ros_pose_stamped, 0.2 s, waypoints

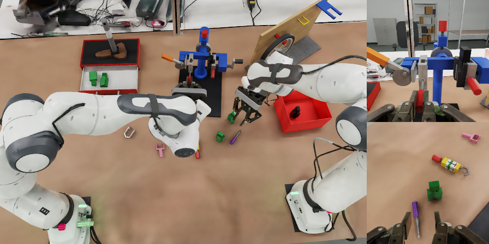R 337 -247 125, -40 43 -81, 76 65 -2, 40. L 447 -30 313, 96 -13 -26, -13 -99 0, 13. Camera -164 24 1267, 41 -2 -91, -6 -100 -1
right_pose: {position: {x: 0.3375, y: -0.2471, z: 0.1250}, orientation: {x: -0.399, y: -0.863, z: -0.118, w: 0.286}}
right_gripper: {position: 0.0396}
left_pose: {position: {x: 0.4470, y: -0.0298, z: 0.3131}, orientation: {x: 0.792, y: -0.051, z: 0.607, w: 0.040}}
left_gripper: {position: 0.0133}

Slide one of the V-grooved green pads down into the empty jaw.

right_pose: {position: {x: 0.3343, y: -0.2255, z: 0.1199}, orientation: {x: -0.378, y: -0.867, z: -0.121, w: 0.301}}
right_gripper: {position: 0.0389}
left_pose: {position: {x: 0.4469, y: -0.0298, z: 0.3130}, orientation: {x: 0.792, y: -0.051, z: 0.607, w: 0.040}}
left_gripper: {position: 0.0004}
